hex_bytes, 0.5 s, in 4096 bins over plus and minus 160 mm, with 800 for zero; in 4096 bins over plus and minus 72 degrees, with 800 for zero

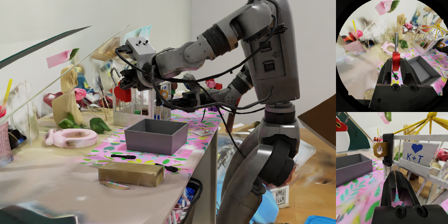R -3 300 1293, -92 4 -40, -40 0 92, 3. L -98 178 978, -61 39 69, 74 -2 67, 16. Camera 368, 0 24 97, 100 0 0

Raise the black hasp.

8057FB8088017FD805F657F78097FD802800800FFF
